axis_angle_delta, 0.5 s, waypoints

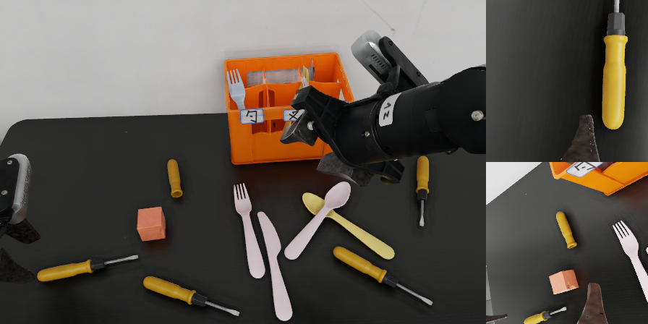R 357 -28 196, 49 50 -71, -20 -73 -65, 54. L 298 342 70, 5 -34 -94, -98 -19 2, 55. Camera 22 38 557, 66 2 -75, -1 -100 -4

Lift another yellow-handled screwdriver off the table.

right position: 0.0 0.0 0.0; gripper: 5.5
left position: 0.3 -1.4 -5.8; rotation: 0.27 -0.88 -0.39 0.8; gripper: 4.2
